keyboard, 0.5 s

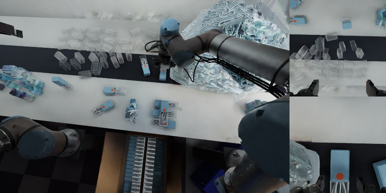R 78 694 410, 0 100 0, -99 0 11, 62. L -505 334 356, 6 88 48, -99 0 11, 87. Camera 754, -5 95 31, 100 6 0

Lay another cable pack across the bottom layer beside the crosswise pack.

R> f15
